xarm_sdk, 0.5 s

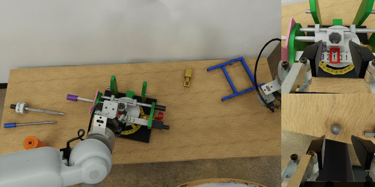R 479 -463 294, 7 -24 -97, 96 26 0, 44. L 448 99 383, 68 -18 -71, -26 -97 0, 43. Camera 129 45 1214, 41 -3 -91, -6 -100 0
right.set_servo_cartesian([478.9, -463.2, 294.4, 180.0, 14.6, 105.3])
right.set_gripper_position(380)
left.set_servo_cartesian([447.6, 99.1, 383.3, 179.8, -44.8, -14.9])
left.set_gripper_position(377)

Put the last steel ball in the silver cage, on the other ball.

right.set_servo_cartesian([479.6, -467.1, 292.9, 180.1, 14.9, 105.4])
right.set_gripper_position(384)
left.set_servo_cartesian([447.6, 98.8, 383.1, 179.8, -44.9, -14.9])
left.set_gripper_position(384)
